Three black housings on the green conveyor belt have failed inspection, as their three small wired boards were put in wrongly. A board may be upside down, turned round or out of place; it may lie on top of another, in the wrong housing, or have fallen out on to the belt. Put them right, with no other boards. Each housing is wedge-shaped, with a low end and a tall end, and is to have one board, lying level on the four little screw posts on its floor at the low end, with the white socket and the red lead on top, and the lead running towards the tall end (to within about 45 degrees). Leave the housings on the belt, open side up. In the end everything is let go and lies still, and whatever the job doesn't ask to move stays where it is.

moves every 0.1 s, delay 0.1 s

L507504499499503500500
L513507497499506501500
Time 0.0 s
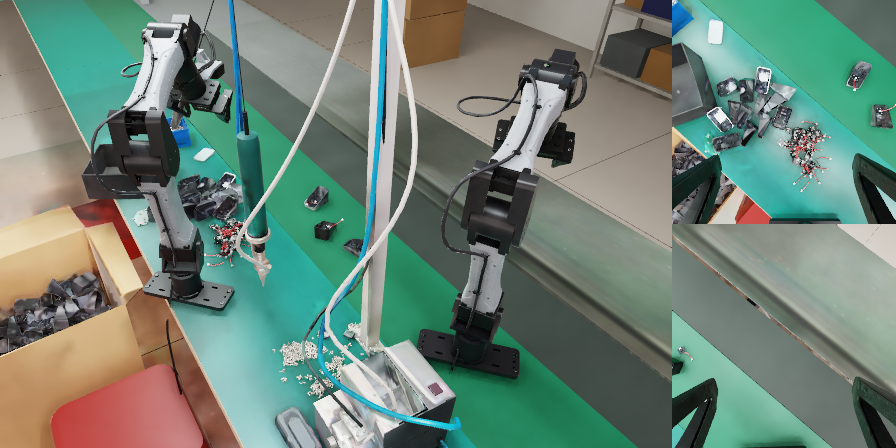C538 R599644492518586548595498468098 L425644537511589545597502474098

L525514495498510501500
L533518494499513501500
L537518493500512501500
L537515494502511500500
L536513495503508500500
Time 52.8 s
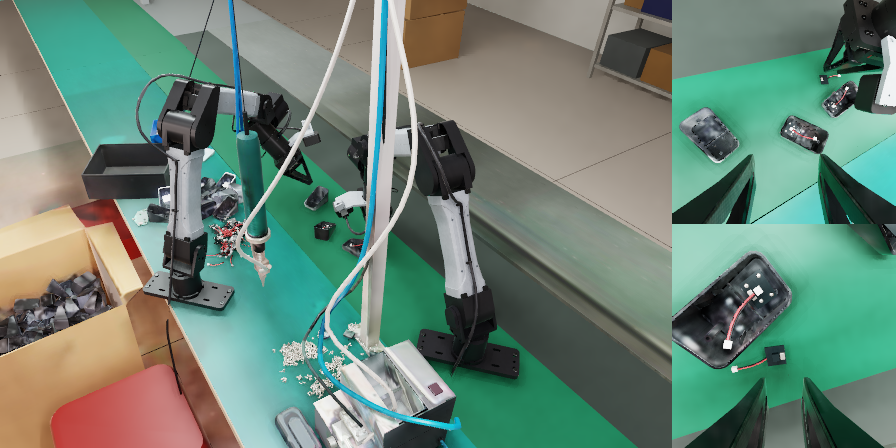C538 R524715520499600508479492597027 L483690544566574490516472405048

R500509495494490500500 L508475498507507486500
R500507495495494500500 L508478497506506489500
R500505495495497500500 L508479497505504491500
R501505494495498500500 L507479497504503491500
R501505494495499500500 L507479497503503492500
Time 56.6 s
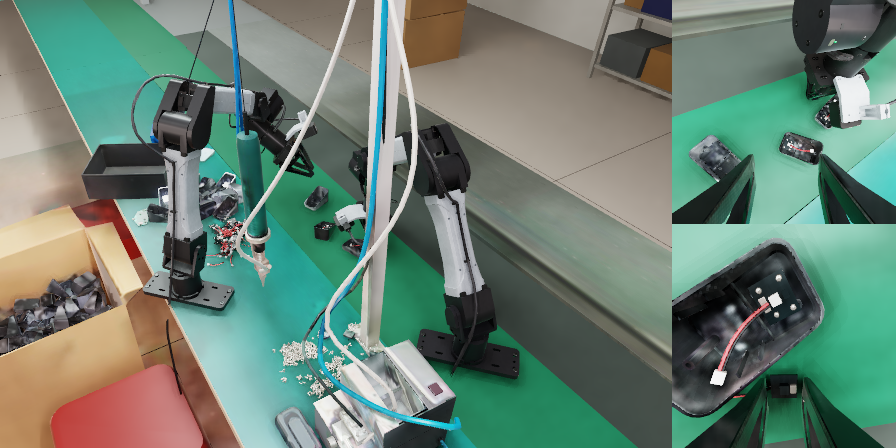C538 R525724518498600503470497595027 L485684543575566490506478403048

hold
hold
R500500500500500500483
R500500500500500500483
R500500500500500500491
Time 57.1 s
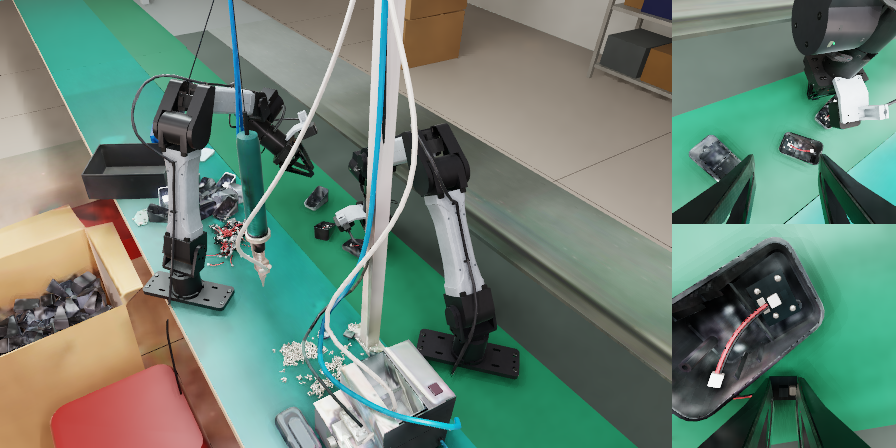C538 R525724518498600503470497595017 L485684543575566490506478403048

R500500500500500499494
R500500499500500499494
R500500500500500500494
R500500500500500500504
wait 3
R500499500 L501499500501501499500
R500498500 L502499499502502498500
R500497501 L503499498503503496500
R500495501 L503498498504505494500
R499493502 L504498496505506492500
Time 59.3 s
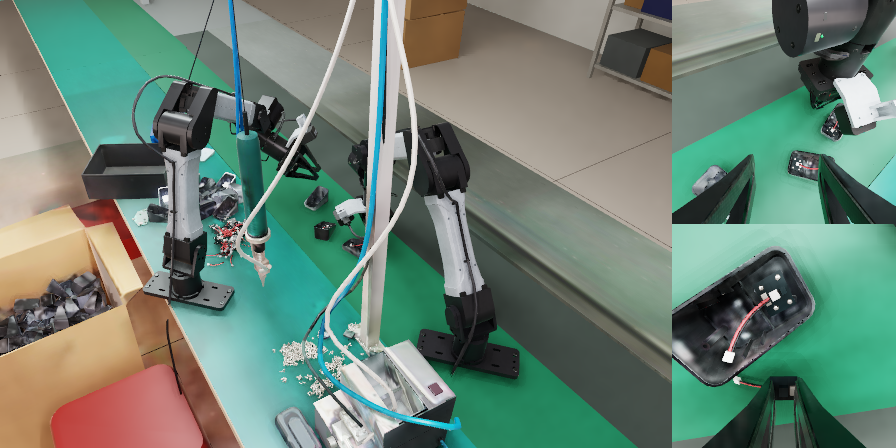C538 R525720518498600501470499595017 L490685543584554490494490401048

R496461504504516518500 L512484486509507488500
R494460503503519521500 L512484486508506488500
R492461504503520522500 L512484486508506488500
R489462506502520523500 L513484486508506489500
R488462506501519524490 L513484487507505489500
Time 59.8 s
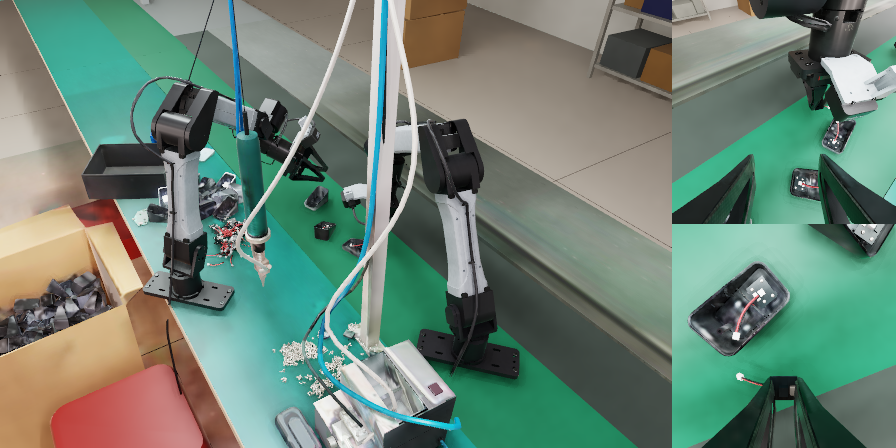C538 R525710520479598504492495600017 L495684540588546489487500401048

R487462507500519525490 L512484487507505489500
R487461508500519525504 L511485487507505488500
R486462508499519525500 L511485487507505488500
R486461508499518526500 L511485487507505488500
R486461508498518526490 L511484488508504488500
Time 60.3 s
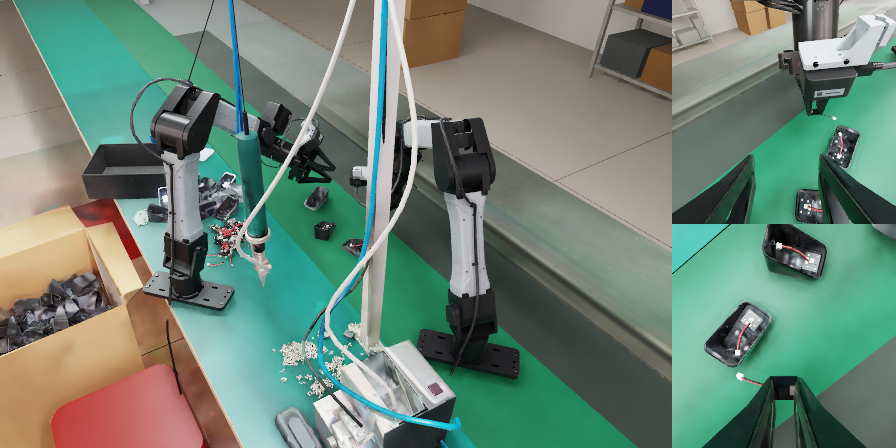C538 R523703522460591507514499599017 L499683538591539488484507402048

R487461508497517526490 L510483488508504488500
R487461508496516526504 L509483488509504488500
R487461508496516527500 L508483489509504489500
R487461507495515527500 L508483489509504489500
R488460507495514527490 L507483489509504489500
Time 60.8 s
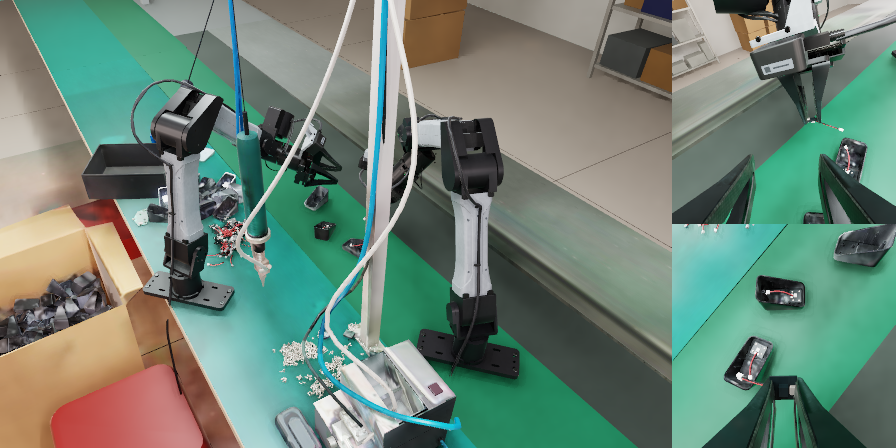C538 R521697524440579509534515593017 L503682536594531489483516403048

R488459508495513527490 L507484489509504489500
R489459508494513528504 L506485489509504489500
R489460507493512528500 L506486489509504489500
R490460507493511528500 L505488489508504489500
R490460507493510528500 L505490490508504489500
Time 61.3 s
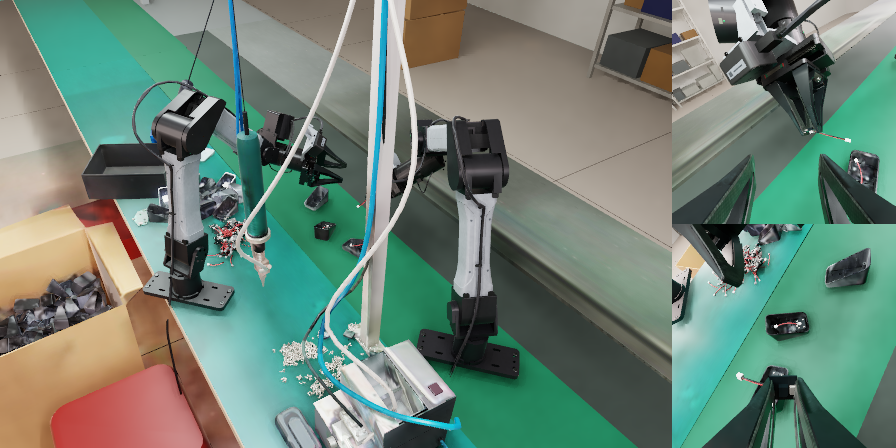C538 R519691526421561512544541580017 L506678535597521489483528406048

R491460507493509528490 L505492490508504490500
R492459507493508528490 L505495491507503490500
R493459507494507527504 L504497491507503491500
R493459506494506527500 L503497491507503491500
R494458506494505527500 L502496492507503491500
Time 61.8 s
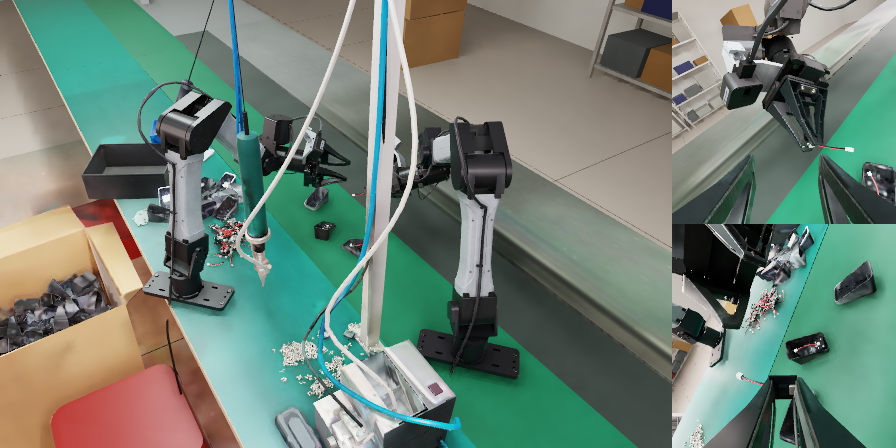C538 R517688527410542515541564565017 L508677534598513488484537408048

R495458506494504528490 L502496492507502491500
R496458507494503527490 L501497492507502491500
R497458506496502526504 L501497491507502492500
R497457507498500524500 L501497492507502492500
R498462506501499519500 L500497492505501493500
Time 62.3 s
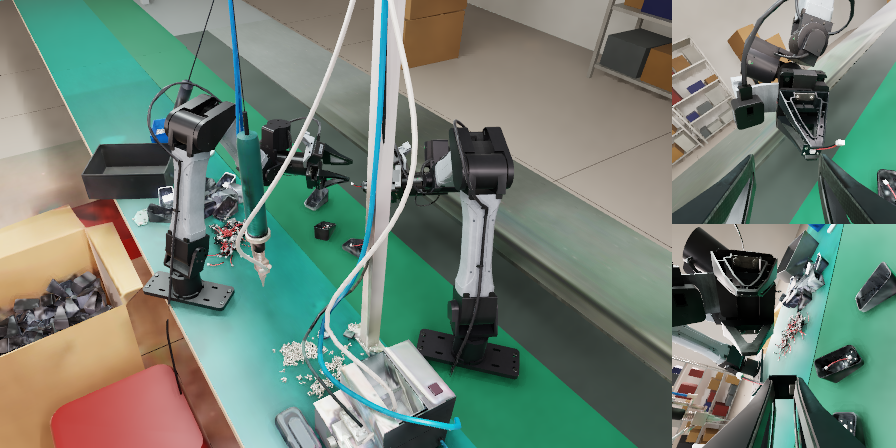C538 R516683528403518519525585547017 L510676533599505487487546412048

R499468504501498516490 L500498492504501495500
R500473501503498511504 L499499492502501497500
R501475499505498507500 L499499493
R501478499507499504500 L498502494
R502483499507499502500 L498503495
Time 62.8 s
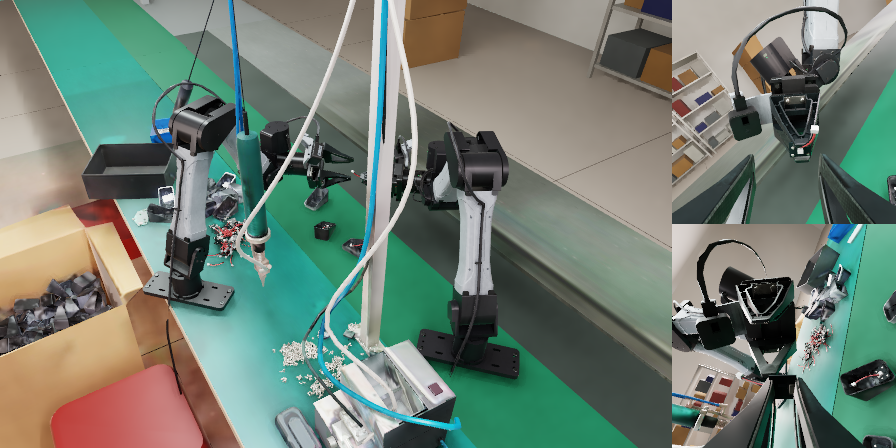C538 R515678530402504518511590542017 L510674532599500487488551415048

R501487499506500501500 L498504494
R502489499505500501500 L499504495
R501491500505500500500 L499502497
R501492500505500500500
R500494500503500500500
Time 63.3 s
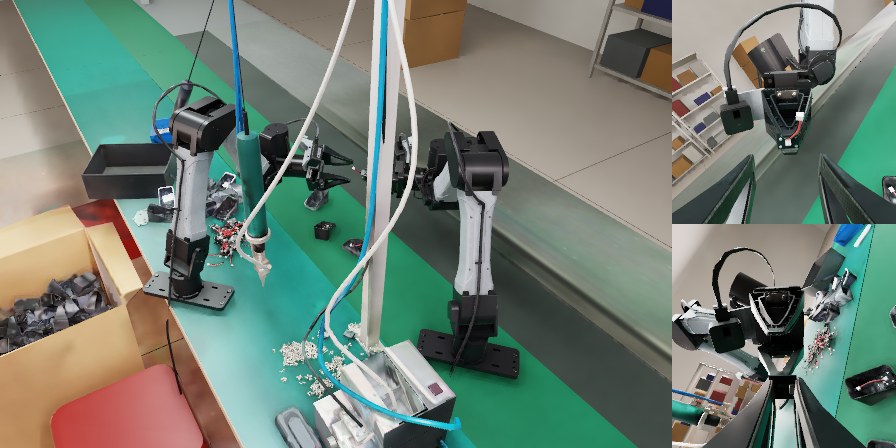C538 R515676530402503517510589544017 L510675531599500486488550414048

R500494500503500500500
R500495500
R500495500502500500490
R500496500502500500504
R500496500
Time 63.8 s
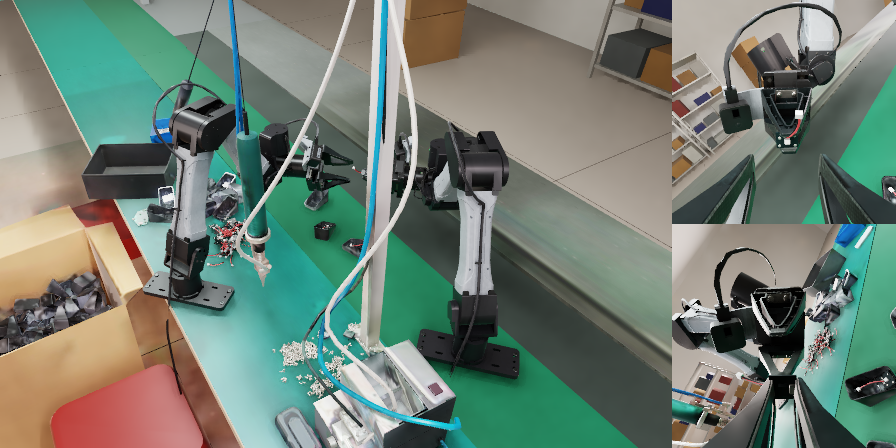C538 R515676530402502517510589545017 L510675531599500486488550414048

R500496500
R500497500502500500490
R500498500
R500499500501500500504
hold
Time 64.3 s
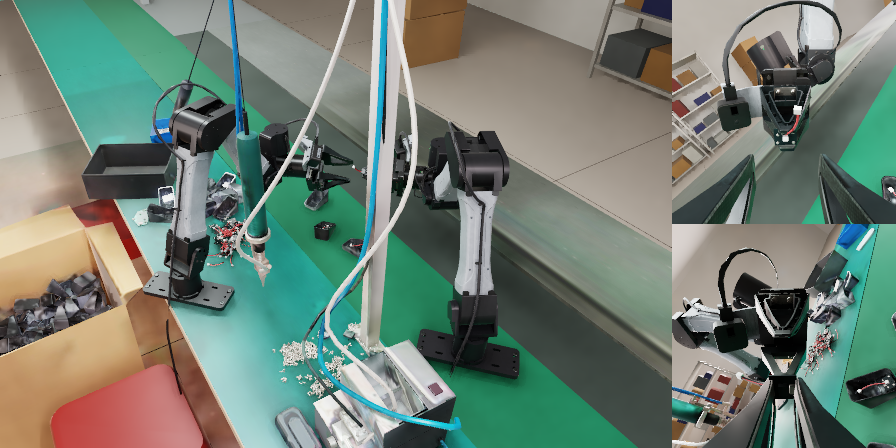C538 R515675530402502517510588547017 L510675531599500486488550414048

hold
L504500499
L507500499
L511500500
L514500501
L512499503
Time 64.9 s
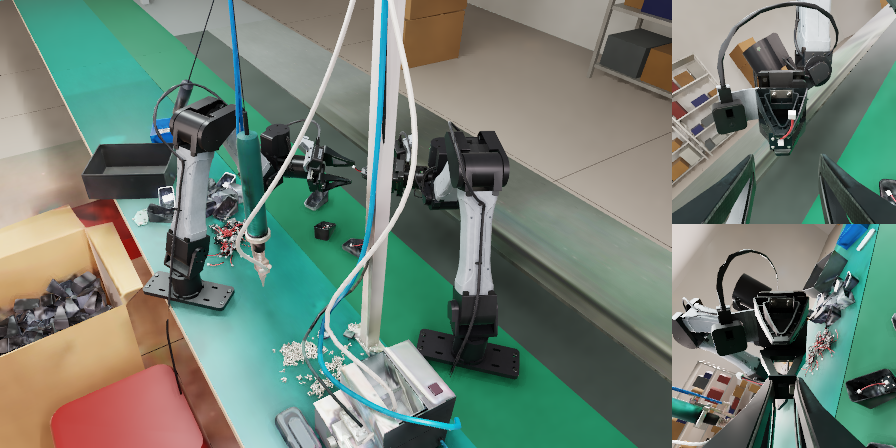C538 R515675530402502517510588547017 L511675529599500484486550414048

L512497506
L512497507
L512497507
L512498506
L512498506
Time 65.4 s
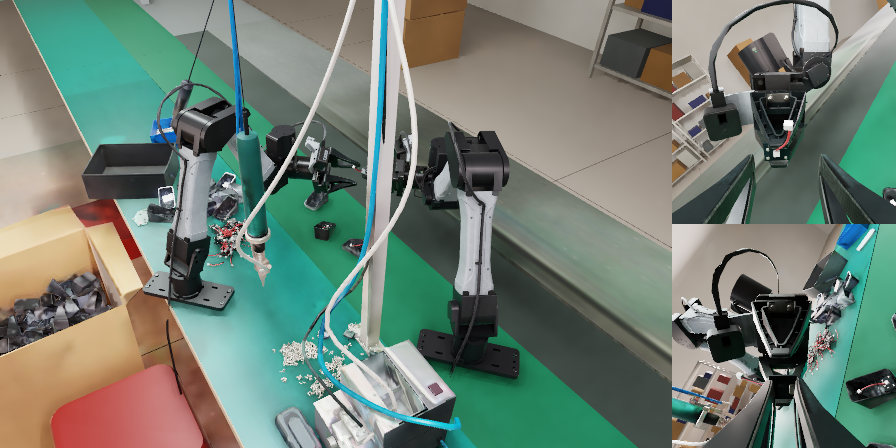C538 R515675530402502517510588547017 L515675529599500483486550414048

L511498506
L510498507
L508498507
L506497507
L506498507
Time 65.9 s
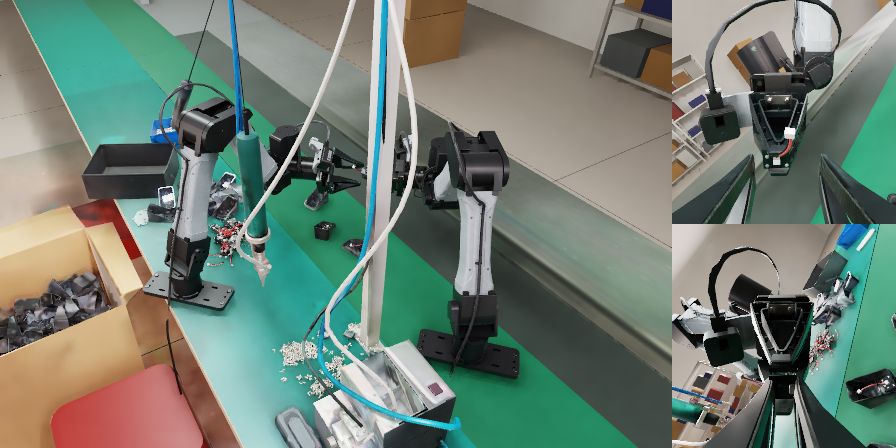C538 R515675530402502517510588547017 L517675528599500484486550414048

L505498507
L505497507
L504498505
L503499503
L501501501
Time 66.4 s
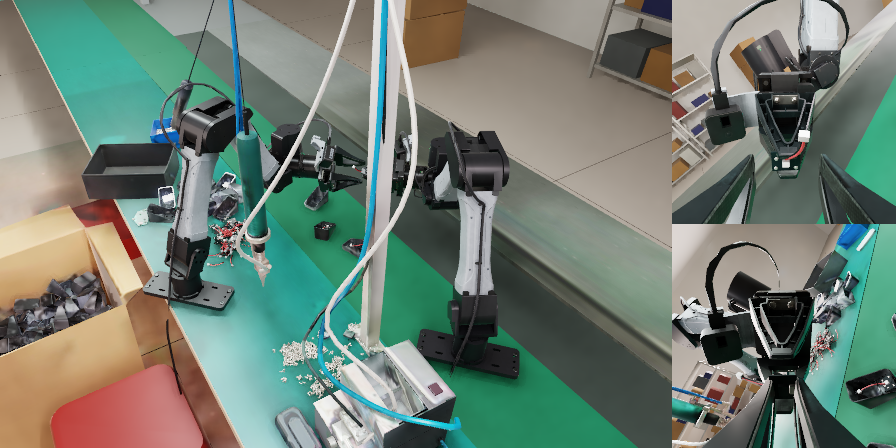C538 R515675530402502517510588547017 L518675530599500485487550414048

hold
hold
hold
hold
L500499500501500499469
L500499500501500499469
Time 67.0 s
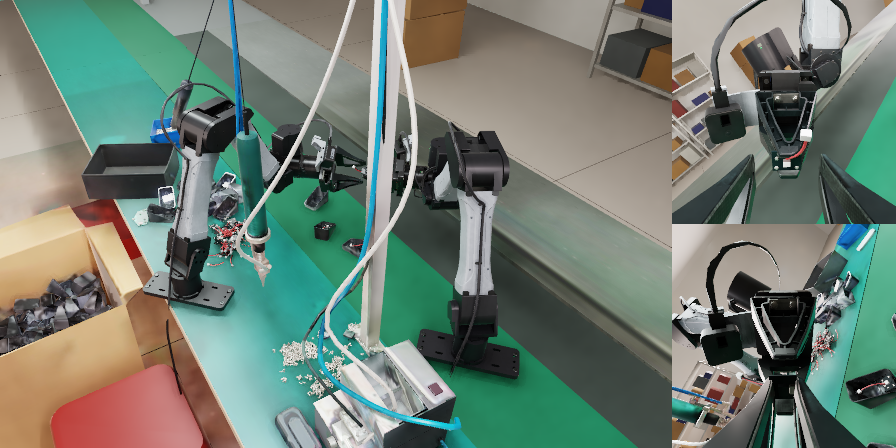C538 R515675530402502517510588547017 L518675530599500486487549414034

L500499500501500499484
hold
hold
hold
hold
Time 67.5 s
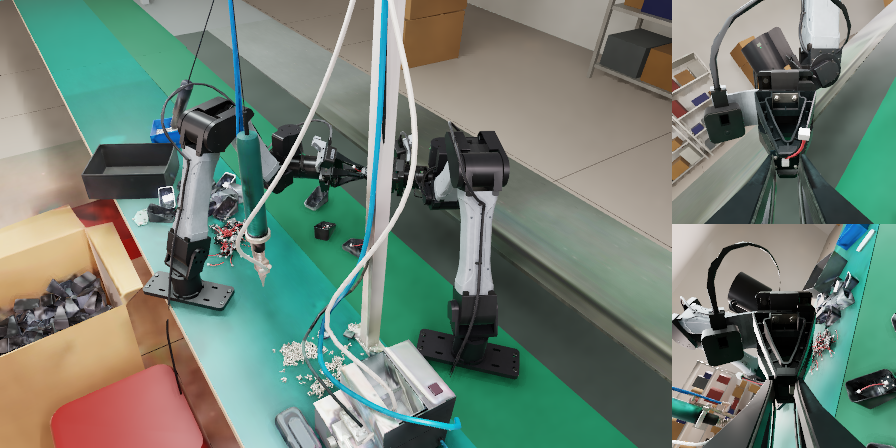C538 R516675530402502518510587547017 L518675530599500486487550414019

hold
hold
hold
R500500500499500500514
R500501500499500500514
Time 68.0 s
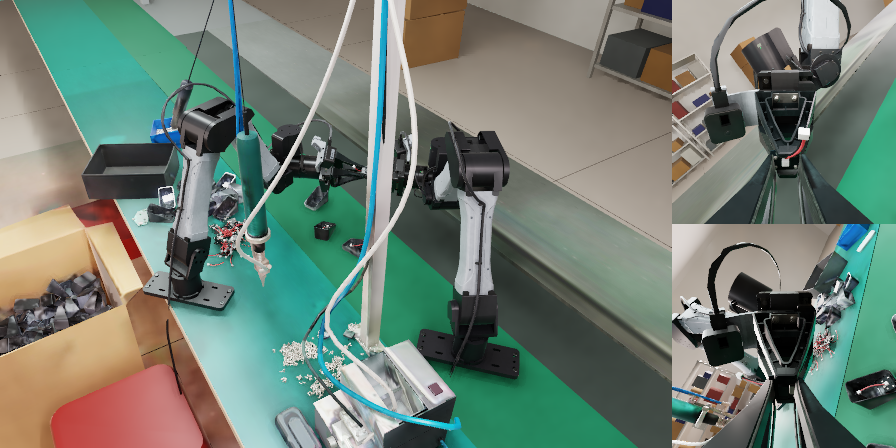C538 R516674530402502518510587548019 L518675530599500486488550414019

R500501500499500500510
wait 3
R501501500 L499502500
R503501500 L497502500
R507501499 L495502501
R511500498 L493502500
R516500497 L490502500
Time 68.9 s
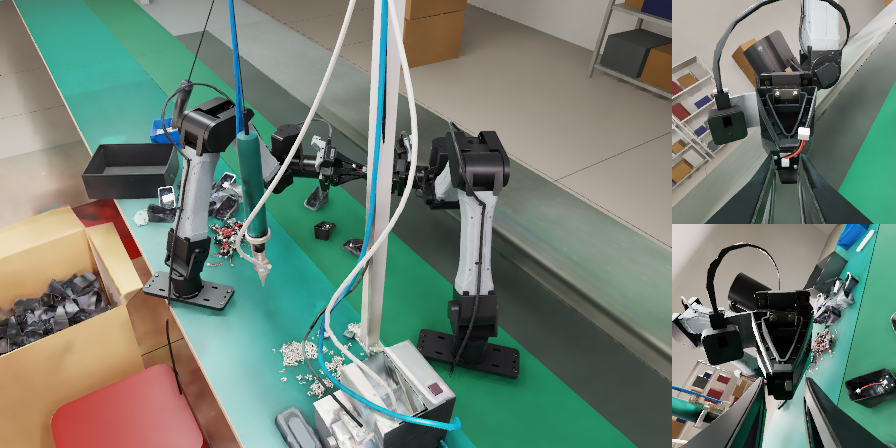C538 R517674530402502518510587548030 L518674530599499486488551415019

R519501495 L486502500
R521502490498503497500 L483502500
R523504485497506493500 L481500498
R524505479496511488500 L480499499497503504500
R526509477495515485500 L479500501495503507500
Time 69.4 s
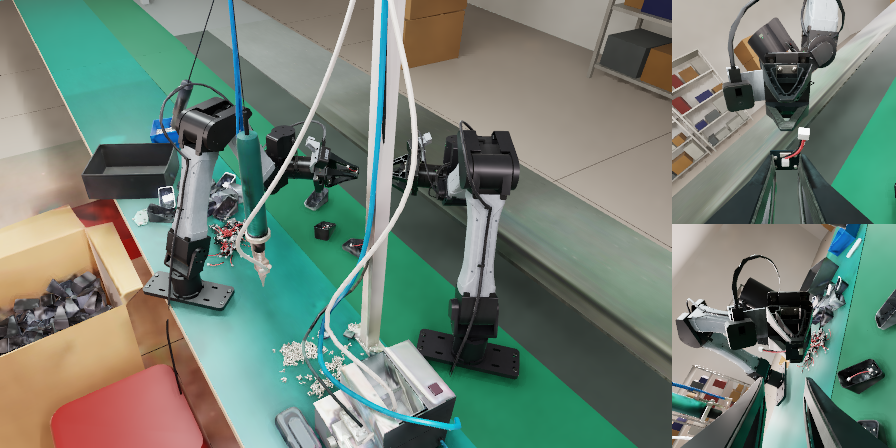C538 R525672528403505522515587547030 L514677533599501488489549413019

R527521474491518482540 L479502503491502513500
R529531472487520481540 L479507505488502517500
R529533471486521480540 L480512508485502520500
R530531470487521480521 L480517510483501522500
R529528472488521480512 L478523508481500524500
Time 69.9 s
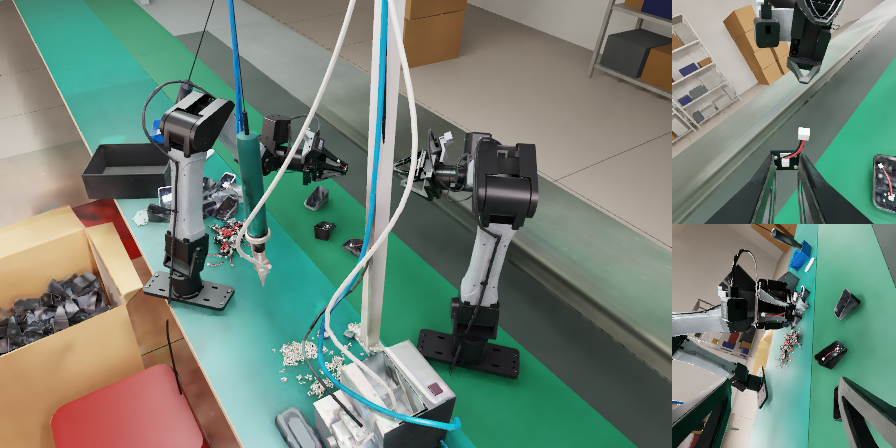C538 R537671518415527546545582536089 L506679540598518490484535408019

R528526474489521480500 L477525505480499524500
R527526476488521480500 L477527506480497524500
R527525477488522481500 L477531507480496525500
R527524479488522481500 L477534507479495525500
R526524480488523481500 L476533507479494525500
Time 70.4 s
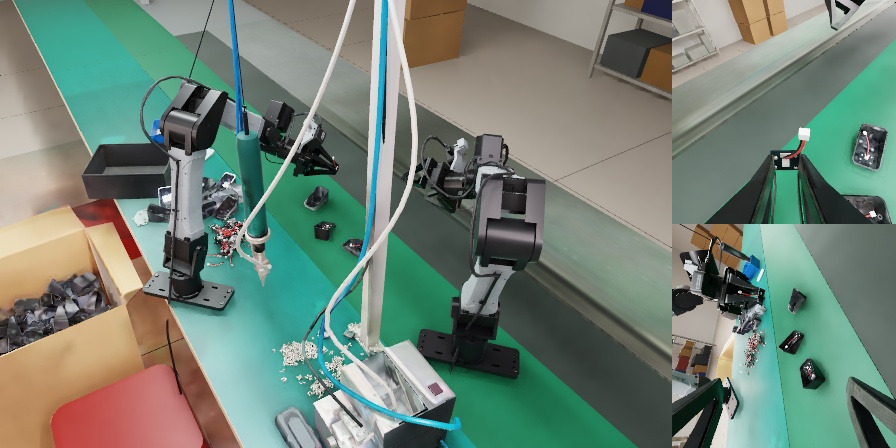C538 R546672509435545561568571519090 L500684546592539490483514402019

R524524483488523481500 L476530507481492525500
R523524484488524482500 L476527508482491524500
R522524486488525482500 L477525507483490524500
R523522487488526482500 L478524508482489523500
R522521490489525483500 L479524506482487523500
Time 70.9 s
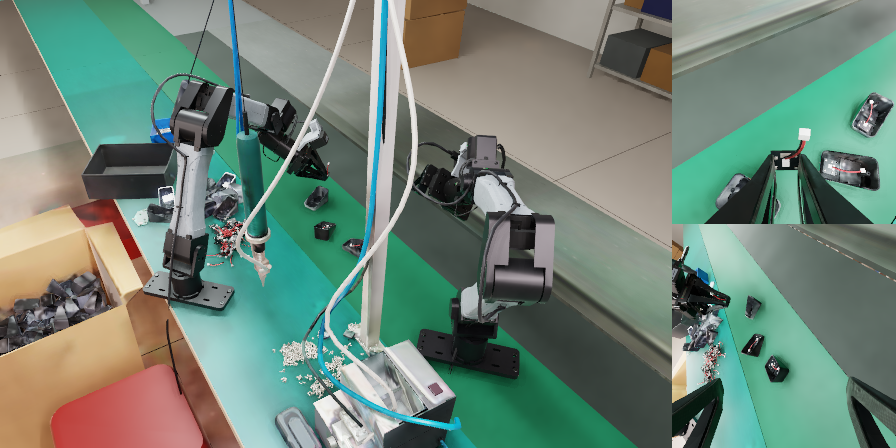C538 R553674503464561571584554497090 L494694553578562491494493400019

R523518491491525484500 L480524505483486523500
R522515494493522486500 L481524503484485523500
R520510495495519488500 L483523503485484523500
R517508498496514492500 L486522501486483523500
R513505500498510495500 L488522499486482523500
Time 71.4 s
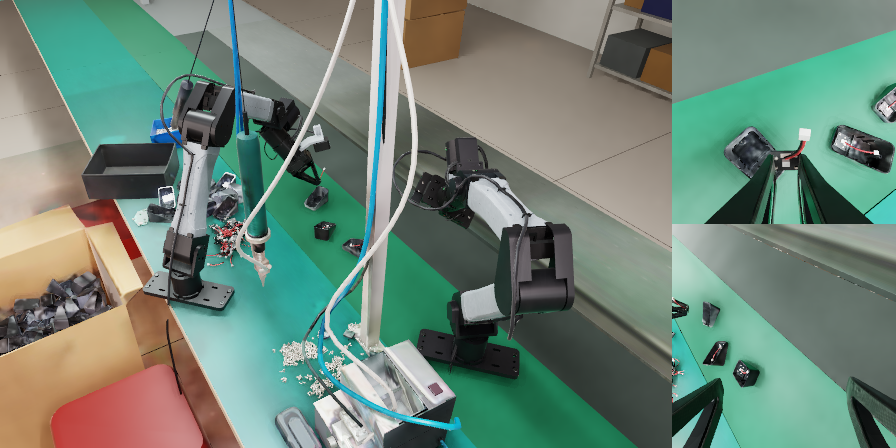C538 R557678500490570571589538476090 L487702558561579494516480403019

R509503501499507497500 L490521497487482522500
R506502502499504498500 L491520496488481522500
R504502502499503498500 L490518496490480522500
R503502502 L491516495491480522500
R502502502 L492512494493485517500
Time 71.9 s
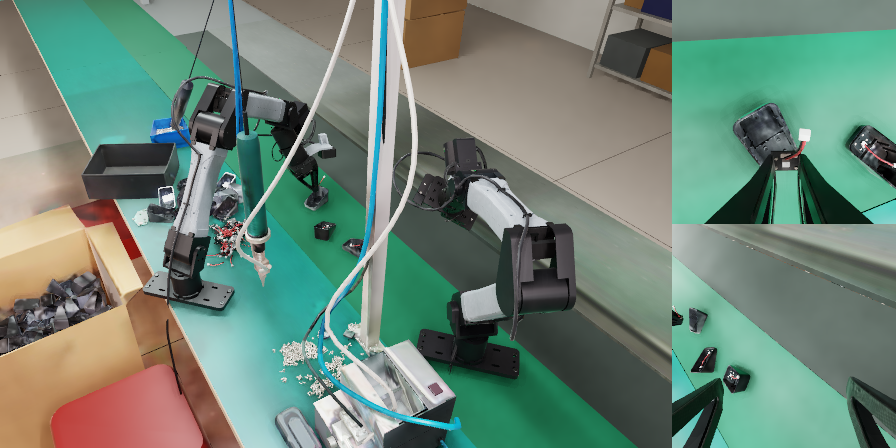C538 R560679499496571570589535470090 L485709560537593497545479413019

R501501502 L492511494493485516500
L491511494494484517500
L493508495494486514500
R500498501 L494508493495485516500
R499498501 L493508493495483518500
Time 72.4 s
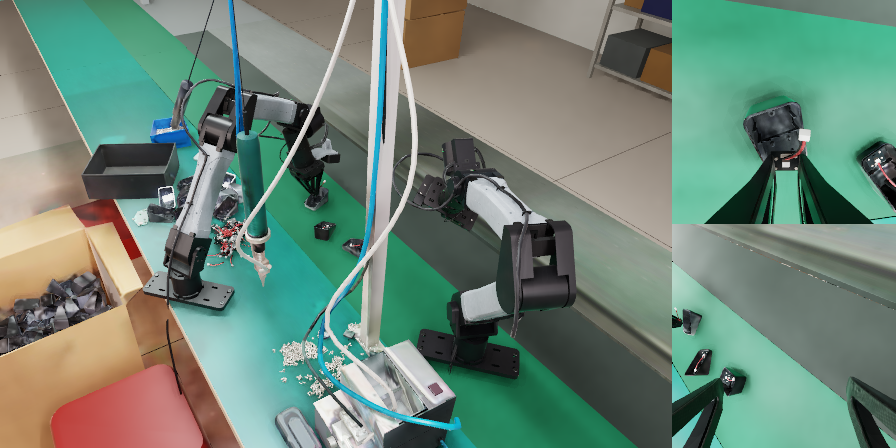C538 R560680500498572570589534468090 L485712560523597499561485422019

L492508492496482519500
L491509491496482519500
L489507490497484516500
L489505492497487514500
L490503492497491510500
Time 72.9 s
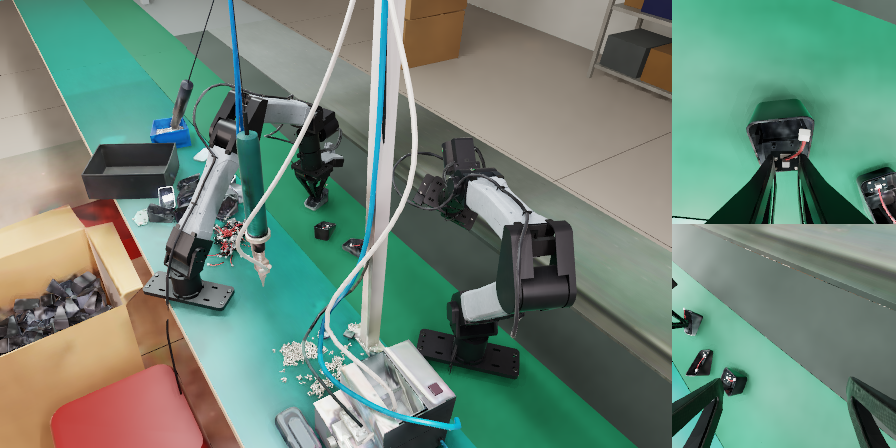C538 R560680500498572570589534468090 L485714560505600502577497436019

L492501494497495507500
L492502492496497505500
L494502492496499504500
L495502492496499504500
L496502493497500503500
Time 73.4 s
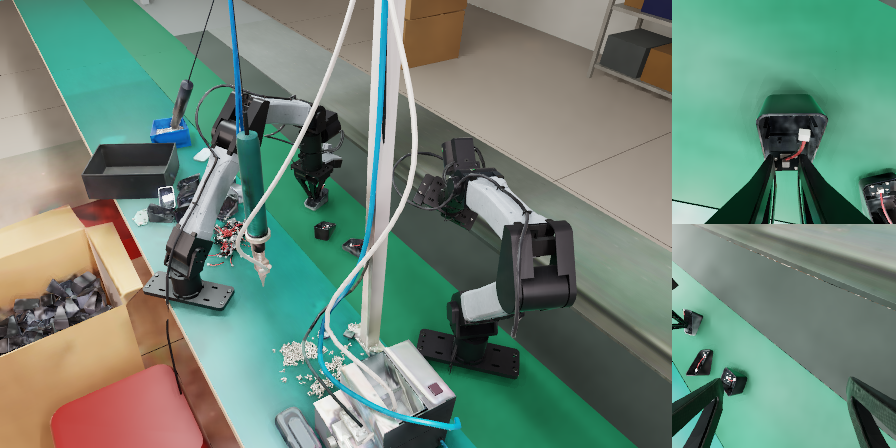C538 R560680500498572570589534469090 L484714560501600501580500440019

L497501495
L498500497
hold
hold
hold
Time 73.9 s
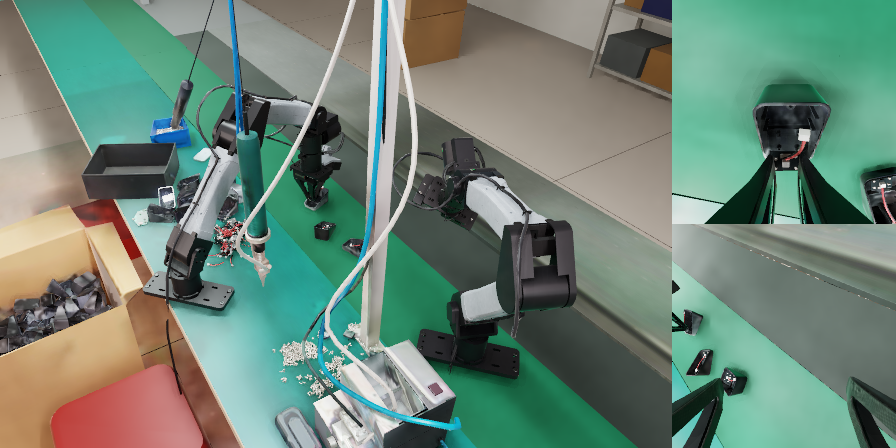C538 R560680500498572570589534469090 L483715558499600499580500440019

hold
L501502500
L501505500
L502508500
L502511500
L502511500
L501512499
L501512499
L501512499
L501511499
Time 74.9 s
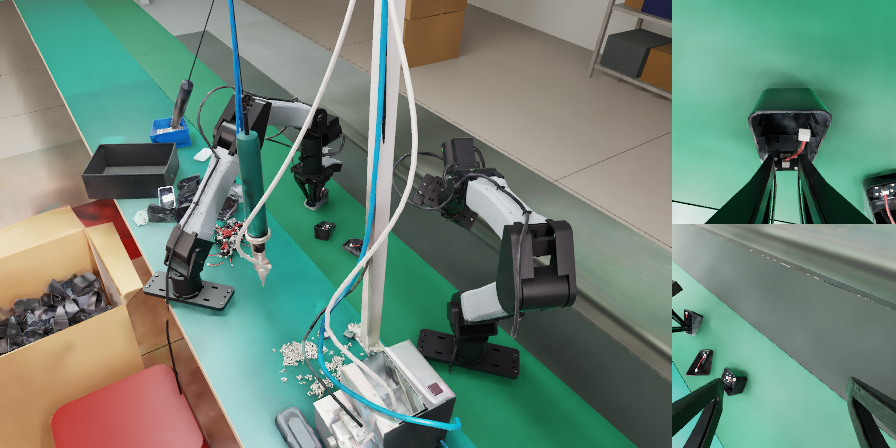C538 R560680500498572570589534469090 L483717558499600499580500440019

L500510499
L500508499
L500507499
L500506500
L500506500
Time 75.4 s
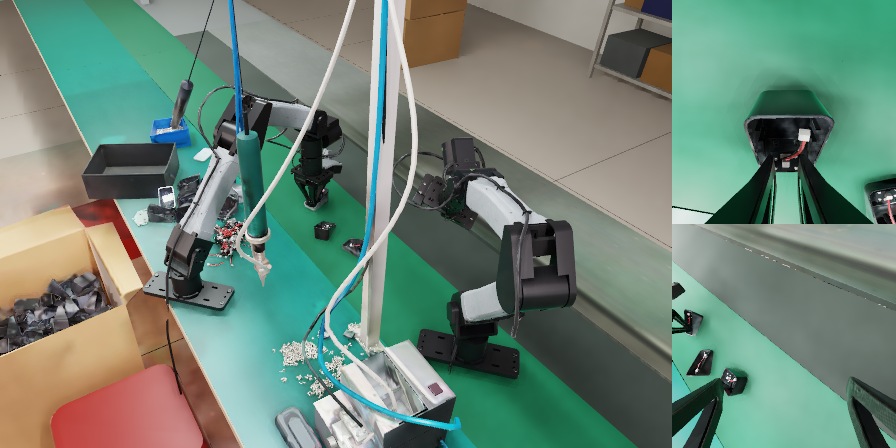C538 R560679500498571570589534469090 L483718558499600499580500440019

L500505499
L500504499
hold
hold
hold
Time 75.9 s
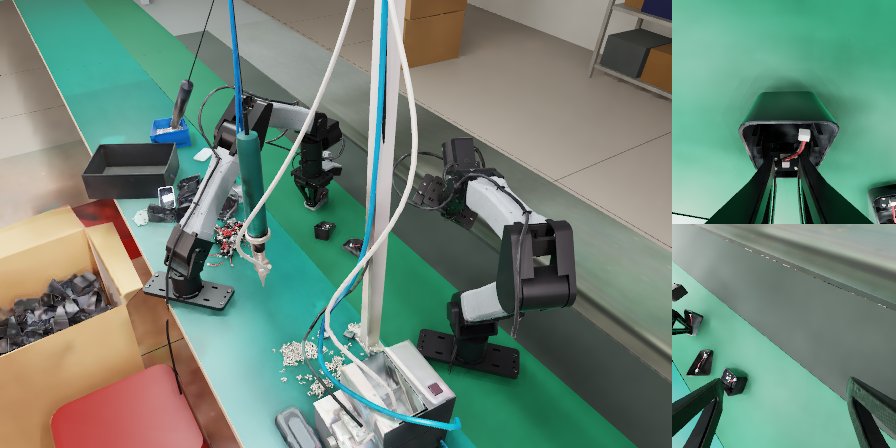C538 R560679500498571570589534469090 L483719558499600499580500440019

hold
hold
L500500500499500500504
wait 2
L500498500
L501496501
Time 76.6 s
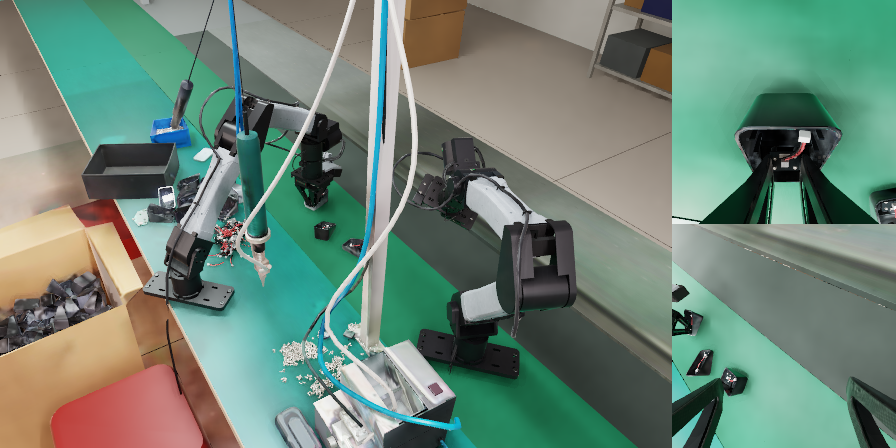C538 R560679500498571570589534469090 L483720558498600499580500440022

L501496501
L501496501
L501497501
hold
hold
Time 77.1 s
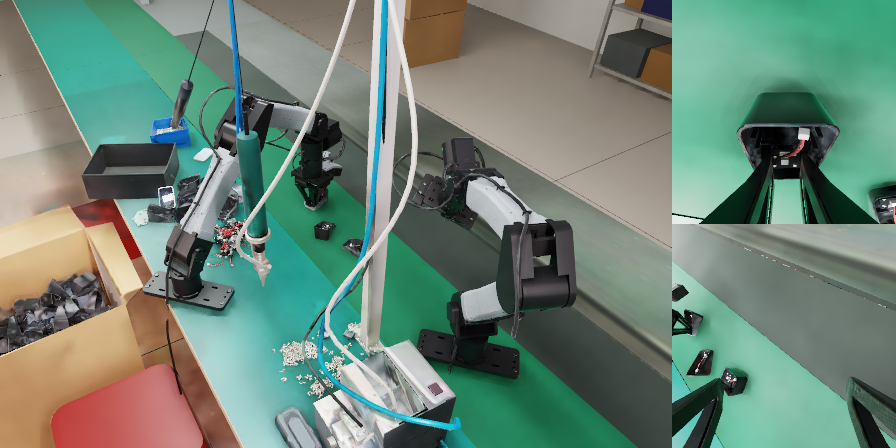C538 R560679500498571570589534469090 L483719558498600499580500440022

hold
L500497502
L500495502
L501492501
L501491501
L500488500
L499485499
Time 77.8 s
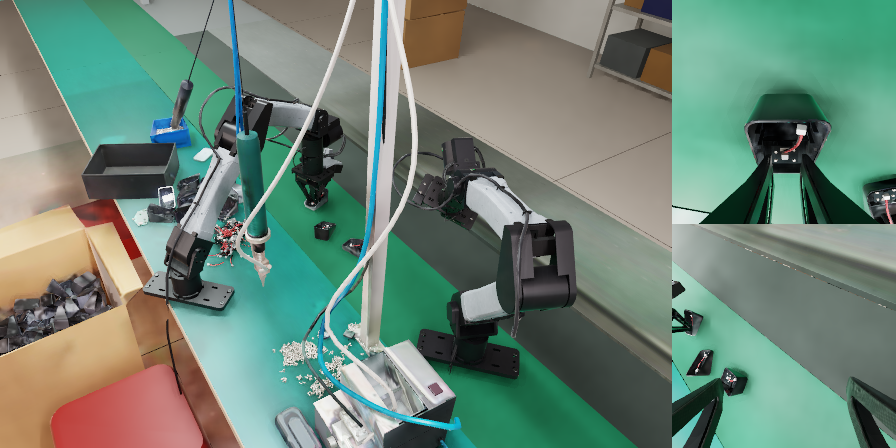C538 R560679500498571570589534469090 L484716559499600499580500440022

L499477496
L499469492
L500458482502502498500
L502449472505504494500
L505442459509507490540
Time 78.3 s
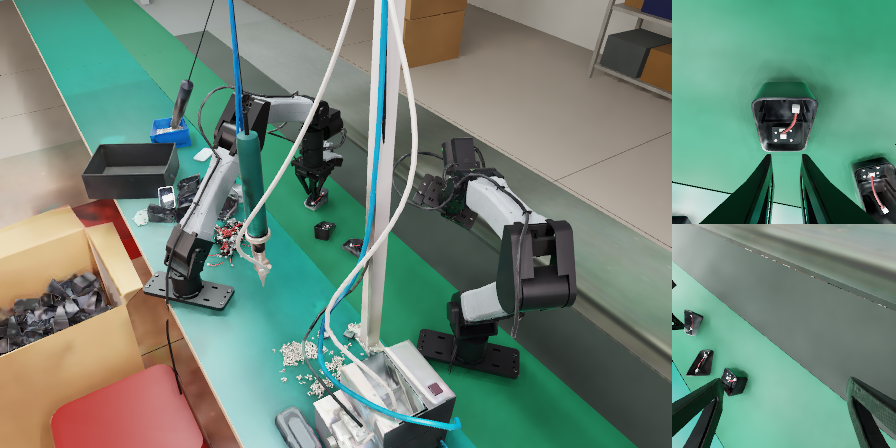C538 R560679500498571570589534469090 L484710557498600498579500439022

L509442453511509486540
L513451456514510483540
L514460462514511482529
L514469470515511482519
L515471475516511482505
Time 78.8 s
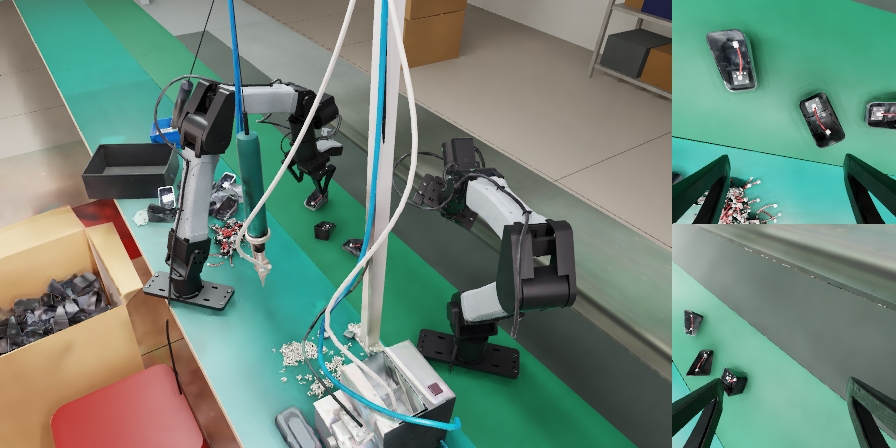C538 R560679500498571570589534469090 L485690536513599510571498429089

L515475481516511483500
L515476485516510484500
L513480491514508486500
L511483495512507488500
L509487500509505491500
